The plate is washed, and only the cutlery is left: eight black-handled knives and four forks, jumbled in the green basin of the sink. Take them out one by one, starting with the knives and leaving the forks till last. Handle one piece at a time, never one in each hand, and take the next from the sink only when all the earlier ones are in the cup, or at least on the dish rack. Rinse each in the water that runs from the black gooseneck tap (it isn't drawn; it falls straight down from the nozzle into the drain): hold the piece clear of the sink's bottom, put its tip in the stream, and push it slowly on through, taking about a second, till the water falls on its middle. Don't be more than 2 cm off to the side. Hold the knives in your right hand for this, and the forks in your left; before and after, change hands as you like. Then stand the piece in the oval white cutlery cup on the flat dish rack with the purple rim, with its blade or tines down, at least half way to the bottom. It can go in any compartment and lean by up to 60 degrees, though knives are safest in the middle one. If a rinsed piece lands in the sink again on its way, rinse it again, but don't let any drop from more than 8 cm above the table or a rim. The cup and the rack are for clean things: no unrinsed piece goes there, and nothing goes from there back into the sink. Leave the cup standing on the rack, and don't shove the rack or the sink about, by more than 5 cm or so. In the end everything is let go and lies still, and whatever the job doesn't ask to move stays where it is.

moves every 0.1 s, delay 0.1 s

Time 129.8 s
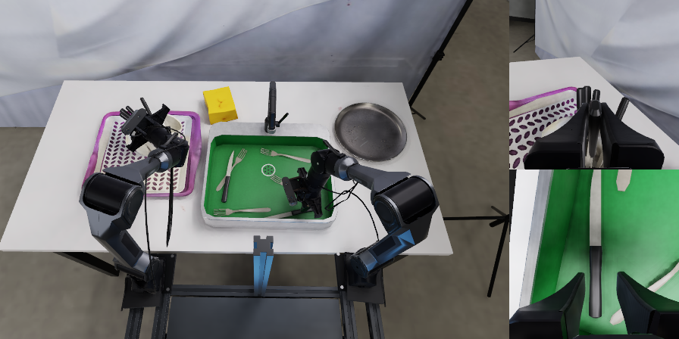C562 R539733339486598490480507598031 L409693397432525569563473573010

L502501503
L502500502
L502499502
L502499503
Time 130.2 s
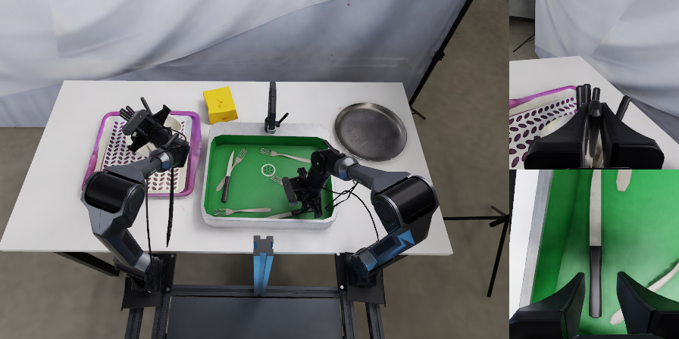C562 R539733339486598490480507598031 L409693397432525569563473573010

L502499503
L501499502
hold
hold
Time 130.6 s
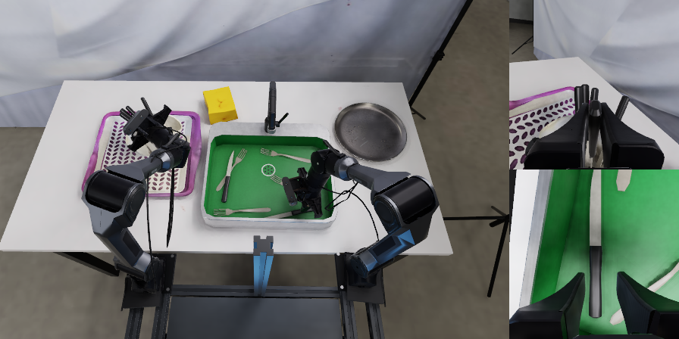C562 R539733339486598490480507598031 L410693397432524570565474572010

hold
hold
R501505498 L500500500500500500533
R503511497 L500500500500500500533
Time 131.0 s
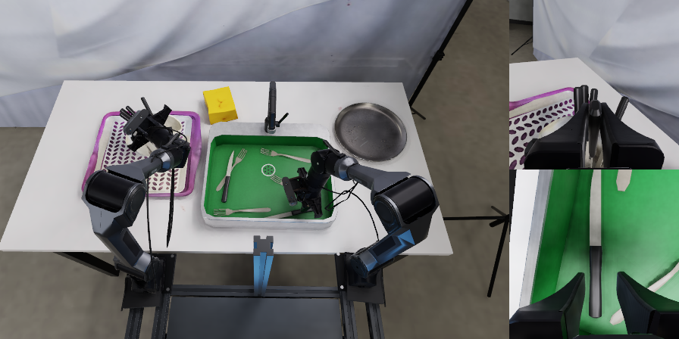C562 R539733339486598490480507598031 L410693397432523570565474572014

R503517496 L500500500500500500524
R502521498 L500501500500500500505
R498521500 L504497495
R496520501 L508493491
